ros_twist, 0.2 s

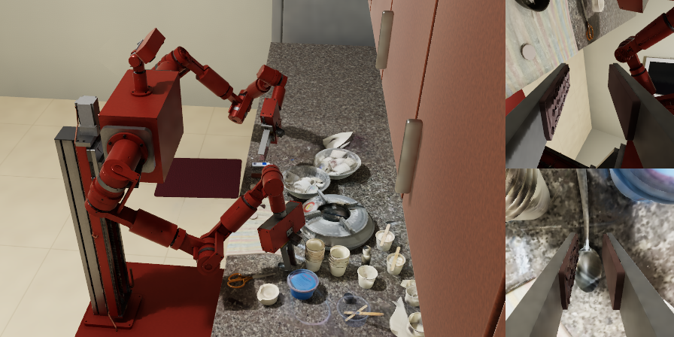R 473 -268 32, 22 -14 -97, -52 -86 1, 18. L 359 68 193, -15 -88 -44, -8 -43 90, 30. Camera 495 -1560 1254, -8 82 -56, 99 10 0

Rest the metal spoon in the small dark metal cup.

right_twist: {linear: {x: 0.008, y: 0.000, z: 0.004}, angular: {x: 0.00, y: 0.00, z: -0.01}}
right_gripper: {position: 0.017}
left_twist: {linear: {x: 0.000, y: 0.000, z: 0.000}, angular: {x: 0.00, y: 0.00, z: 0.00}}
left_gripper: {position: 0.030}
